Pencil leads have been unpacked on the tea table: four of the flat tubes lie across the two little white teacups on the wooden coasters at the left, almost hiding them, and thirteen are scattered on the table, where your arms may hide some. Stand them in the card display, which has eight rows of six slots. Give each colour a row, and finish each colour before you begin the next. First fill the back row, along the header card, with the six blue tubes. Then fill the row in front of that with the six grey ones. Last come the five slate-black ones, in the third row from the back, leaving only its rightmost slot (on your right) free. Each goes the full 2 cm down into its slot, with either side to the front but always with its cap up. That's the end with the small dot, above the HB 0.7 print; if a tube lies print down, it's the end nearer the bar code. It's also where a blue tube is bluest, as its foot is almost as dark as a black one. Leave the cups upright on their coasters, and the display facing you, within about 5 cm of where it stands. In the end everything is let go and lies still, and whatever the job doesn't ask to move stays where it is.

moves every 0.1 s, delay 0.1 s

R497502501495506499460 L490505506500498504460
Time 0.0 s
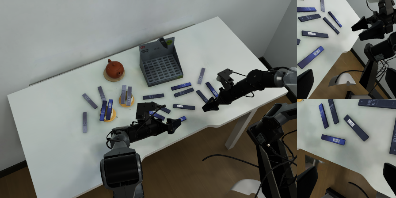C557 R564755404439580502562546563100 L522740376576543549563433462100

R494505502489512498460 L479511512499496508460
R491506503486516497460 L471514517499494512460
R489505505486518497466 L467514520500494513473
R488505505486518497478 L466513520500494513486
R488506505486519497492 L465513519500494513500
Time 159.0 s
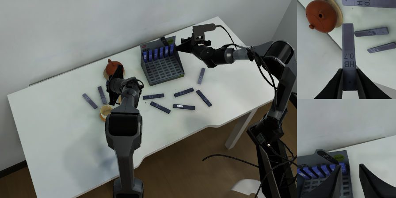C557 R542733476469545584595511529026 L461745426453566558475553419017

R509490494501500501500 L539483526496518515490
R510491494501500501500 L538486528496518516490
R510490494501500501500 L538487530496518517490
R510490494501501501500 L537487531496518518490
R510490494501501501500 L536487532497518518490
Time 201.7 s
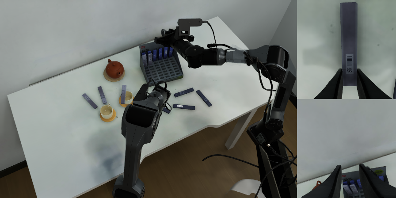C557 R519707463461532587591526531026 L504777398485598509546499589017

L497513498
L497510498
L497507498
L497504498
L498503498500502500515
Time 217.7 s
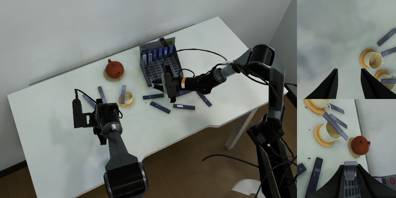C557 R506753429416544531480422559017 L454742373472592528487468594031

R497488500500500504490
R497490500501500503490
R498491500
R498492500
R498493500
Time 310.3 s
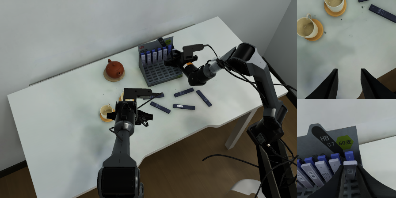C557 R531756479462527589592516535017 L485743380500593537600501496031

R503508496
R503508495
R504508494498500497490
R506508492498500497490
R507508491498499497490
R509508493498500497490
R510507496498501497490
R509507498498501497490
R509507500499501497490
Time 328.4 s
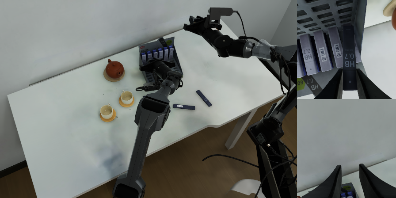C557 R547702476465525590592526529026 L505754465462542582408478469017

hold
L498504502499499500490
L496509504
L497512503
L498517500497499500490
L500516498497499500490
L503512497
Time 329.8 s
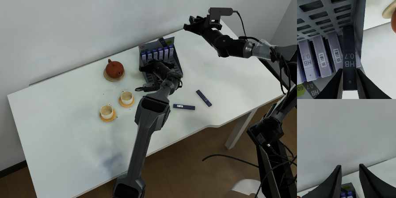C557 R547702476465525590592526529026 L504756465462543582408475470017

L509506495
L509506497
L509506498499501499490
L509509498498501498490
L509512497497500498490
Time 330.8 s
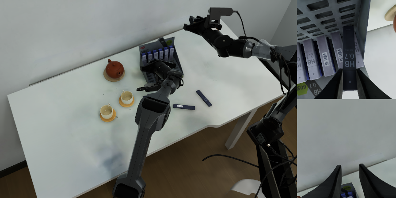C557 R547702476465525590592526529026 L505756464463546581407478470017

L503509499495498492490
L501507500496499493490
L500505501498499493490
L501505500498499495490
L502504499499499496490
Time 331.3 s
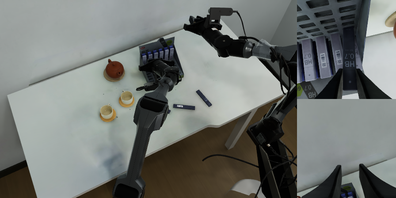C557 R547702476465525590592526529026 L504756465465552578407484469017

L503503499
L503504499
L503503499
L503503499
L503503499
L503503499
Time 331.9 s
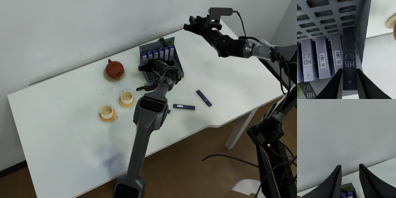C557 R547702476465525590592526529026 L504756465465552578407485468017

L503503499
L503502499
L502502499
L502502500
L502502500
L502502500
L502501500
hold
hold
L502501500
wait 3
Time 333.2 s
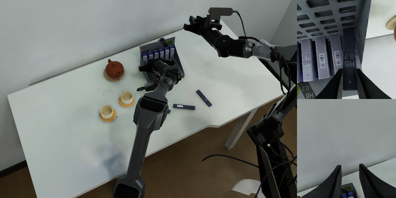C557 R547702476465525590592526529026 L504756465465553577406486467017

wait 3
R502512491499499499507 L497504501498500497490
R504524482498498497507 L494506503495499494490
R505531477497498496500 L491507504494498493490
R505532475497497495500 L488508505493499492490
R506531475497497495500 L487508506493501492490
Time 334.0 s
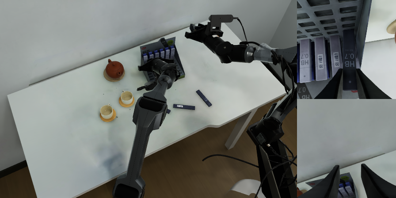C557 R549710471464529589592524530031 L504757466467558575406490466017

R507529476498497496500 L486507506493503493490
R507529476498497496500 L485507506494503495490
R508530476498497496500 L484507505495503497490
R507528477498497495500 L484506504496502499490
R508529476498497495500 L485505503
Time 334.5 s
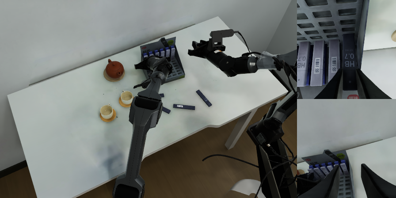C557 R553724461462537585592519533031 L502759468476566571404497471017

R508530475498497495500 L486504502
R508529477498497496500 L486503501
R509529477498497496500 L486502501
R509530476498497496500 L487502501
R509529477498497495500 L488502501
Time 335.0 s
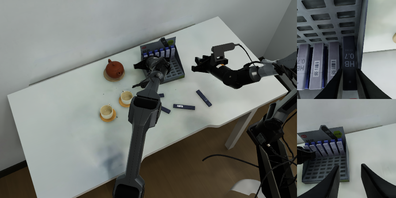C557 R556737450460544581592514537031 L501760468477567571404497472017

R510531476498496495500 L489502501499499501514
R511533476497496494500 L490502501499498501509
R510533476497496494500 L493502501500498501505
R511533476497496494500 L496498501
R512533475497496494500 L498495501501497500500
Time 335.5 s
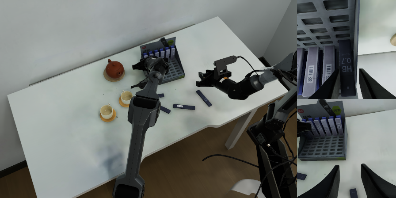C557 R561749440459551576590510542031 L499762468477568569404496471026

R510527480497496495500 L498494501501497500500
R511526480497496495500 L501491493
R511527479497496494500 L504488485
R512528478497496494500 L502480474500497501500
R512527480497496494500 L499472468501496501500
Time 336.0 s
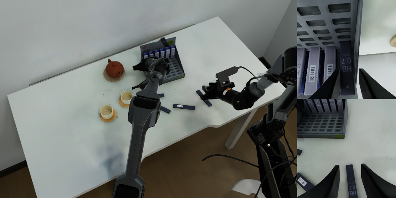C557 R566761430459559570588506547031 L500761466476568569405497470026

R510522484498496495500 L485467471502494500500
R508517488498497496500 L473467475502493500500
R506514490499497496500 L465469478501492501500
R505513493499498496500 L461470478501492501500
R505513494499498496500 L458471478501491501500
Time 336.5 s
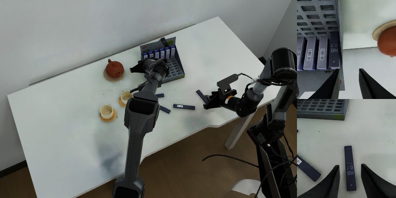C557 R569768424459564565586503551031 L496750456473567569406499465026

R504513495500498496500 L459472477502492501500
R503512496500498497500 L460473476502492501500
R502510498 L461473476502492501500
R502509500 L462473476502492501500
R502509501 L462473476502492501500
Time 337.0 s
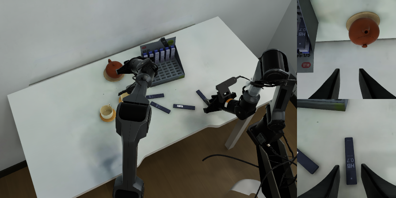C557 R569773423460567563585502552031 L481740448467566567410500456026

R502508501 L461474475502492502500
R502508501 L463476475502493501500
R503506501 L472483480501494501500
R503505501 L477485482501495502500
R503504501 L481487484501496501500
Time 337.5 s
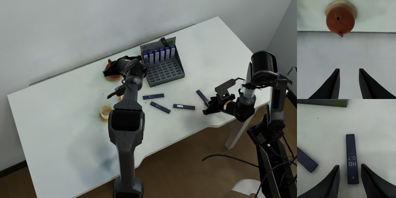C557 R569776422459567562585502553031 L468732441461564567414501449026

R503504501 L481488484501496501500
R503503501 L482488486501496501500
R503503501 L484490487500496502500
R503503501 L487492489500497502500
R503503501 L489493489
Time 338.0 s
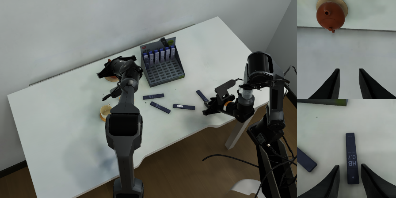C557 R569777422459567563585502553031 L463728437459563566416502446026

R503502501 L489493489
R503502501 L488492490500498501500
R503502501 L488492490500497501500
R503502501 L492495492
R502501501 L494497493
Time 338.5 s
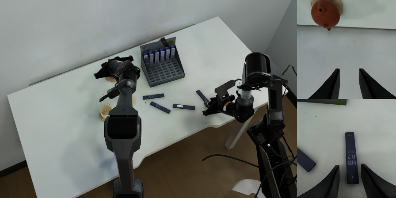C557 R569777422460566563585501553031 L460726435457562566417501445026

L496498493
L496497493
L496497494
L496497494
L496498495
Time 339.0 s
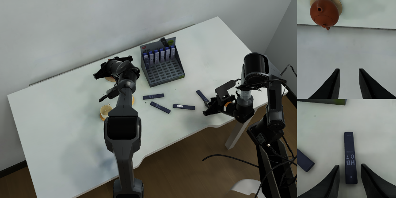C557 R570778423460566563585501553031 L460726434457562566417501445026

L497499497
L498500498
hold
hold
hold
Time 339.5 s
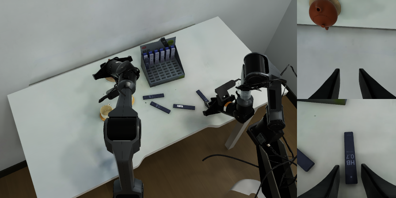C557 R570778423460566563585501553031 L459725433457562565417501444026

hold
R501503500
R501506500
R501508500499500500500
R500507500
R500507500
R499507500
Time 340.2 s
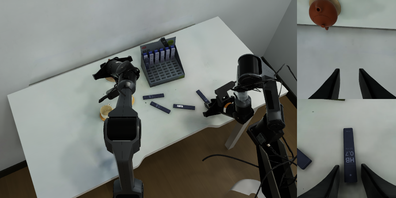C557 R570780422460567563585501553031 L459725433457562565417501444026

R499504501
R499503500
R500503499
R500503499
R500503499
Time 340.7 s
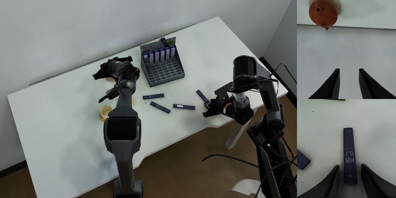C557 R570781423459566563584501553031 L459725433457562565417501444026

R500503499
R500503499499501499478
R500502499499501499478
R500502499499501499488
R500503499498500499493
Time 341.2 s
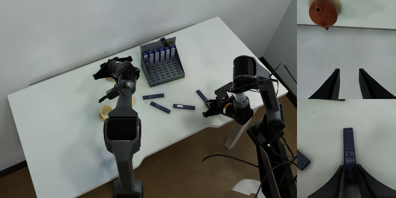C557 R570781423459566564585501553017 L459725433457562565417501444026

R500503499499500499493
R500502498499500499493
R500502499
R501502499
R501502499
R501502499
R501502499
R501502499
R501502499
R501502499
R501502499
R501502499
R501502499
R501502499
R501502499
R501492499
R501483499
R499475500502495498490
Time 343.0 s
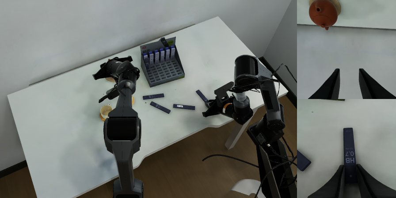C557 R570780422461567563585501553017 L459725433457562565417501444026

R498469504506490497490
R494468508510484496490
R493471511512481494490
R490474512514479493490
R487475513514478493490
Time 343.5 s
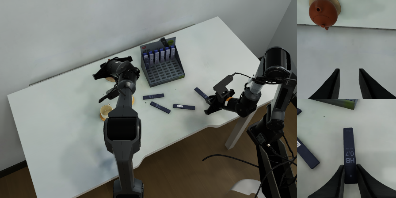C557 R568772423456569558575492566017 L459725433457562565417501444026

R485477514514478493490
R481478516514479493490
R478479518515479493490
R478480520515479492490
R478480521514479492490
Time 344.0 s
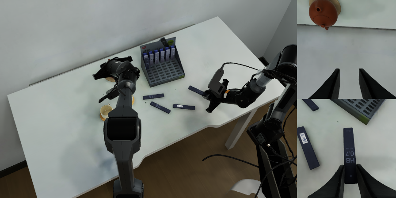C557 R563768427450569552550474583017 L459725433457562565417501444026

R479481521514479492490
R479481521514480492490
R480481521514480492490
R480480522514480492490
R480480522514480491490
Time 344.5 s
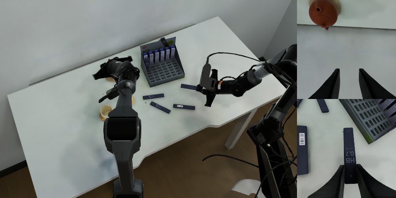C557 R556765433447572545519459589017 L459725433457562565417501444026

R480480521515480491490
R480481521515481491490
R480482521514482491490
R480484520514482490490
R480484519514482489490
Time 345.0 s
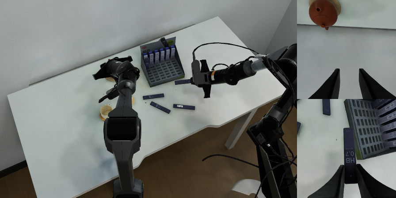C557 R550761440447575541486445583017 L459725433457562565417501444026

R480484518514482489490
R479484517514482489490
R478484516514483490490
R477484515515483490490
R476484514515483490490
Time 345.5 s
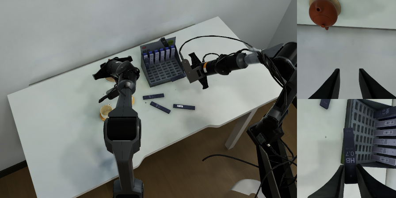C557 R544757447453578541457439567017 L459725433457562565417501444026

R475485513516483490490
R474485512516484490490
R474485510516484490490
R473485509515484490490
R473486509515485490490
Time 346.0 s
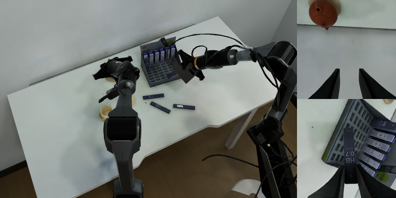C557 R537753453459578547432440542017 L459725433457562565417501444026

R473487508515484490490
R473488508516484490490
R472488507516484489490
R472486506517484489490
R472485505517484490490
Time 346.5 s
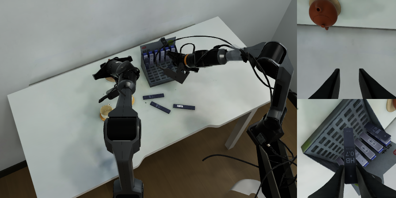C557 R529751457465575555415449515017 L459725433457562565417501444026

R473484505517485490490
R473484505517485490490
R474484504517485490490
R476485504517485489490
R478487503517484489490
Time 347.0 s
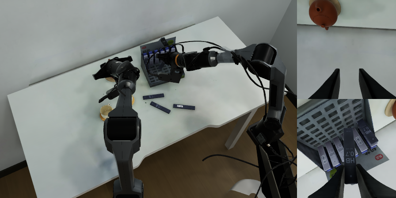C557 R521746460467567566407465489017 L459725433457562565417501444026

R479489502517484488490
R478496505513487491490
R477502508509490494490
R478507510504494498490
R480509509501495500490
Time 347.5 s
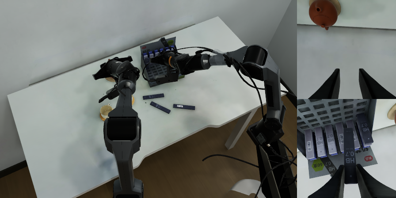C557 R515746464466560573406483470017 L459725433457562565417501444026

R485506506500496501490
R488506505500496502490
R489506504500496503490
R489505503499496503490
R489504501499496503490
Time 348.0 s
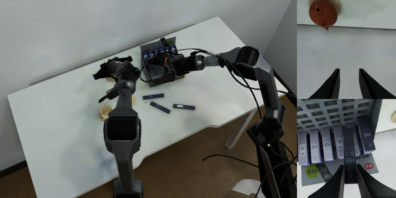C557 R512750467467559574406486469017 L459725433457562565417501444026

R488503500498496504490
R489504500498496504490
R489505500498496504490
R490504499499496503490
R490502498499496503490
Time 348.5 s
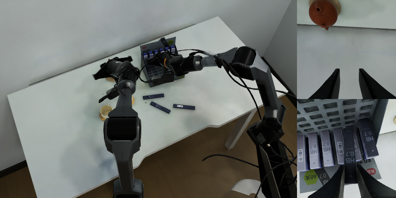C557 R511753468467559573406486469017 L459725433457562565417501444026

R490499497499496504490
R490498497498497504490
R491498496498497504490
R491498496498496503490
R492498496498496503490
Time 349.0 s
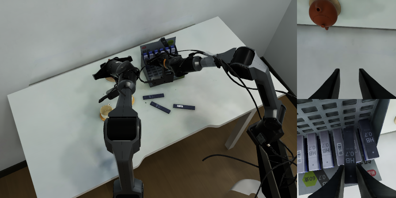C557 R511754469467559574406486469017 L459725433457562565417501444026

R493498497498497502490
R496498498
R498497500
R499498500
R500498500
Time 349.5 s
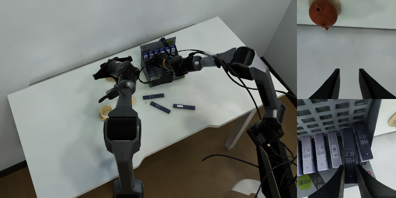C557 R509754468464560571407484467017 L459725433457562565417501444026

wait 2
R499503502
R498508504
R498511504500501499490
R498514502
R499513499499500498490
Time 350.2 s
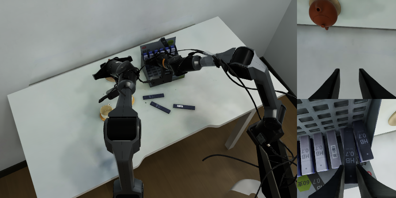C557 R508755469463560571407483467017 L459725433457562565417501444026

R501510497
R501506496
R501506495500499498490
R502506495
R504506494
R505506493
R505506492499499497490
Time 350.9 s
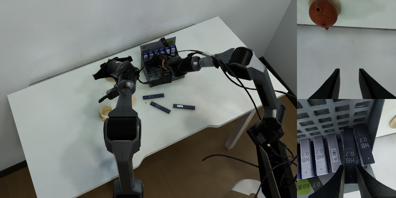C557 R509756469464560571407483467017 L459725433457562565417501444026

R506506494499500497490
R508506496
R509506498
R509505501499501498490
R508505501
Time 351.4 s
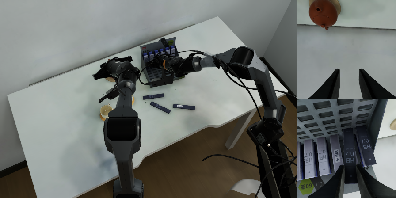C557 R510756468464561571407484467017 L459725433457562565417501444026

R507505501
R506506499
R505506497499500498490
R504506497
R504507497500500497490
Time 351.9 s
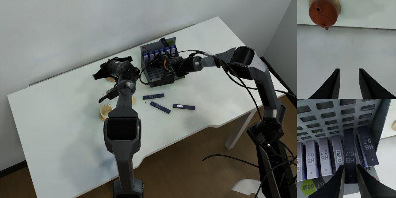C557 R511757468465561571407485467017 L459725433457562565417501444026

R503507496500500497490
R503507496500500497490
R504507497499500497490
R504508497499500497490
R504507497
R503507497
R503507498
R503506498
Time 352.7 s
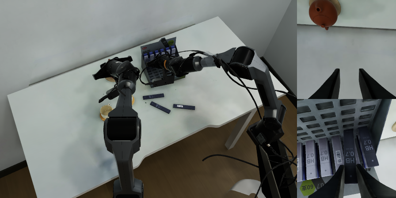C557 R511757468465562570407485467017 L459725433457562565417501444026

R503506498
R503505498
R502505499
R502504499
R501503500
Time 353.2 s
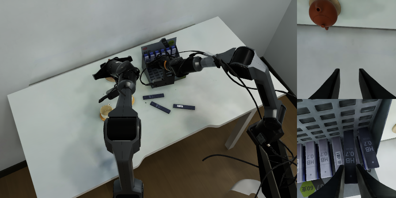C557 R511758467466562570407486467017 L459725433457562565417501444026

R501503500
R501502500
R501502500
R501502500
R501502500
R501502500
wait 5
R496503501498499496490
R491505502496498492490
R486505505494500490490
R483505506493503491490
R482503506494505493490
